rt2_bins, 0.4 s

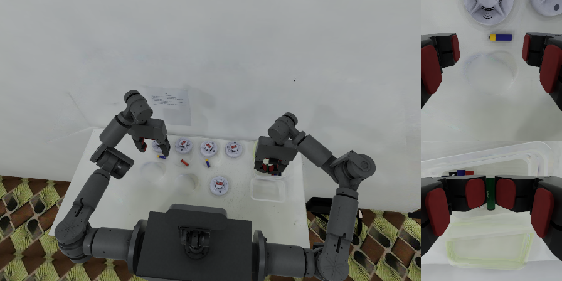R 483 -300 24, 0 0 -100, 6 100 0, 2. L 514 295 90, 7 -1 -100, -14 -99 0, 106. Camera -135 -40 1271, 53 4 -85, 9 -100 1

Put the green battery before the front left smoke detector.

0 128 128 142 128 128 128 255 128 128 128 128 128 128 0
